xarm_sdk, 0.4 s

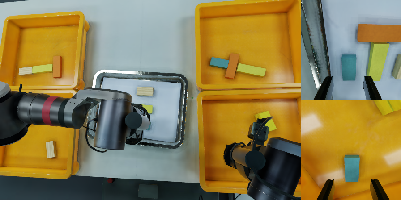R 91 -371 52, 0 0 -100, -35 -94 0, 53. L 185 -52 56, 0 0 -100, 100 -8 0, 46. Camera 154 -198 720, 17 16 -97, 3 -99 -15
right.set_servo_cartesian([91.3, -370.5, 52.1, -179.9, 0.1, -20.4])
right.set_gripper_position(839)
left.set_servo_cartesian([185.0, -52.2, 55.6, 180.0, 0.0, 85.6])
left.set_gripper_position(724)

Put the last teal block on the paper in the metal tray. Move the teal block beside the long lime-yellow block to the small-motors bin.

right.set_servo_cartesian([92.0, -370.6, 42.8, -179.9, 0.1, -20.5])
right.set_gripper_position(850)
left.set_servo_cartesian([184.8, -53.8, 46.2, 179.9, 0.0, 85.5])
left.set_gripper_position(745)
